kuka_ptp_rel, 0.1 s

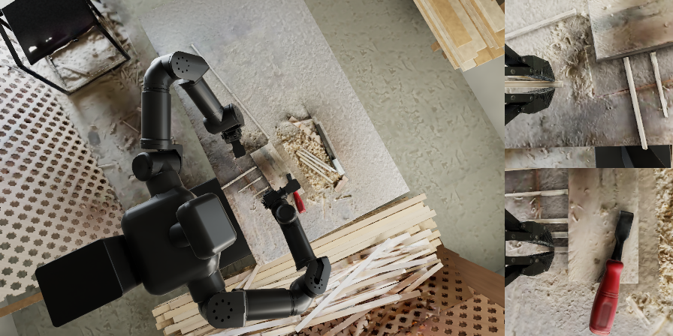R joints -73 -26 108 -103 -148 12 -67, 305 -19 23, 0 0 -100, 13 -99 0, 10. L joints 56 120 16 -134 38 44 -18, 268 317 53, 0 -1 -100, -100 7 0, 12. Camera 211 -18 1404, 6 13 -99, 91 -42 0

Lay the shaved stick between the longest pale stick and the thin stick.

R: PTP_REL {A1 0.10, A2 0.09, A3 0.10, A4 0.35, A5 0.13, A6 0.12, A7 0.24}
R: GRIP(0.0)
L: PTP_REL {A1 -0.57, A2 -0.12, A3 -0.23, A4 -0.32, A5 0.00, A6 0.12, A7 -0.22}
L: GRIP(0.0)
